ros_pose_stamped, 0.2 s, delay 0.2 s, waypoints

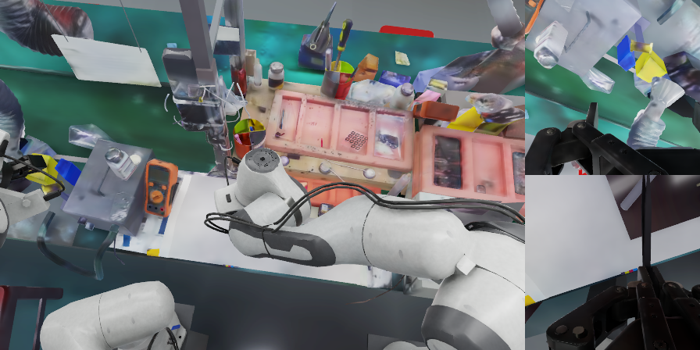R 281 129 144, -14 12 -98, -40 -92 -5, 7. L 244 600 424, 38 26 -89, -57 82 0, 87. Camera -12 38 1136, 42 6 -90, 15 -99 0
right_pose: {position: {x: 0.2812, y: 0.1292, z: 0.1444}, orientation: {x: -0.975, y: 0.201, z: 0.080, w: 0.043}}
right_gripper: {position: 0.0067}
left_pose: {position: {x: 0.2435, y: 0.6004, z: 0.4239}, orientation: {x: -0.289, y: 0.928, z: 0.070, w: 0.226}}
left_gripper: {position: 0.0871}

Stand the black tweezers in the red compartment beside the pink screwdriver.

right_pose: {position: {x: 0.2983, y: 0.1081, z: 0.1848}, orientation: {x: -0.949, y: 0.264, z: 0.153, w: 0.077}}
right_gripper: {position: 0.0003}
left_pose: {position: {x: 0.2438, y: 0.6008, z: 0.4243}, orientation: {x: -0.288, y: 0.929, z: 0.071, w: 0.223}}
left_gripper: {position: 0.0872}
